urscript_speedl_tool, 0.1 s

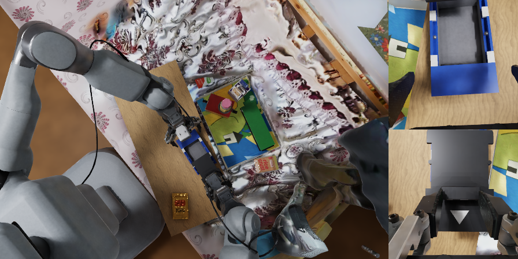R 47 1196 -116, -22 91 35, 84 0 54, 40. L -37 1228 20, 29 85 -44, -84 0 -55, 99. Camera 1390, -1 100 5, 100 1 0

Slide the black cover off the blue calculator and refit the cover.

speedl(in_tool([-0.003, 0.002, -0.003, 0.00, 0.00, 0.00]), a=5) # right
rq_move(255) # right
speedl(in_tool([-0.001, 0.003, 0.004, 0.00, 0.00, 0.00]), a=5) # left
rq_move(0) # left
